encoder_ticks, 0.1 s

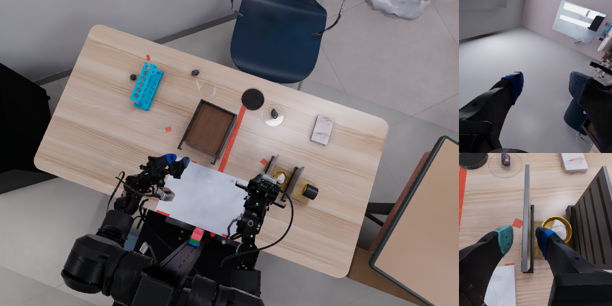R joints -9 11 -15 94 10 -21 -26, 326 -156 114, 81 -9 -58, -11 -99 1, 25. L joints 4 -14 1 60 34 33 -78, 280 107 234, 61 -61 50, 16 -52 -84, 50. Camera 216 -62 1137, 14 5 -99, 33 -94 0
1947,2176,1875,3119,2156,1806,1749,25,2095,1886,2057,2732,2434,2422,1155,50

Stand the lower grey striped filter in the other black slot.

1920,2183,1876,3169,2149,1798,1729,26,2095,1886,2057,2732,2434,2422,1155,50
